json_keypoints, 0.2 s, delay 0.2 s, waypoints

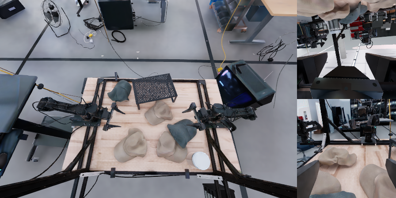R -40 -222 191, -20 98 0, 98 20 -5, 80. L -55 195 190, -23 -96 -14, 96 -25 13, 80. Camera -256 19 927, 43 1 -90, 1 -100 0
{"right": {"points": [-16.2, -339.2, 191.8, -89.1, -231.6, 193.7, 8.6, -211.7, 189.0]}, "left": {"points": [-26.9, 310.6, 206.3, -7.0, 182.6, 196.4, -102.7, 207.6, 183.3]}}

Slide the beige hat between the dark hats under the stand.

{"left": {"points": [-29.7, 261.3, 226.2, -9.1, 137.1, 193.6, -99.4, 169.5, 166.2]}}
